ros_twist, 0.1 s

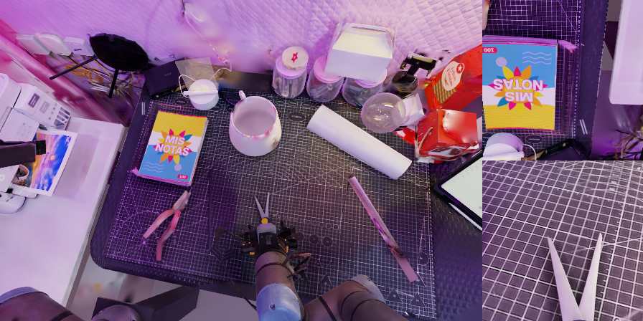R 343 3 18, 56 16 -81, 28 -96 1, 84. L 371 420 426, 50 2 -87, -1 100 2, 88. Camera 262 -8 820, 31 13 -94, 17 -98 -8

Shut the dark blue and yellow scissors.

right_twist: {linear: {x: 0.003, y: -0.001, z: -0.004}, angular: {x: 0.00, y: 0.04, z: 0.02}}
right_gripper: {position: 0.044}
left_twist: {linear: {x: 0.000, y: 0.000, z: 0.000}, angular: {x: 0.00, y: 0.00, z: 0.00}}
left_gripper: {position: 0.088}
